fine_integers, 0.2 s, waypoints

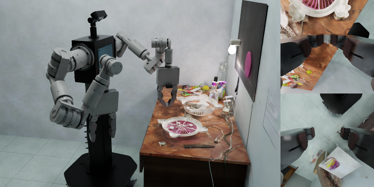R 269 -444 93, -10 2 -99, 68 73 -5, 101. L 491 120 98, 0 1 -100, -85 -53 0, 22. Camera 947 -1678 862, -32 88 -34, 94 34 0
26922,-44412,9298,-11166,-28287,196,10100,49133,12039,9814,-27408,15247,128,2150

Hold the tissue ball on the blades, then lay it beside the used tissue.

26922,-44412,9298,-11171,-28285,178,10100,49129,12034,11183,-27399,15158,98,2087
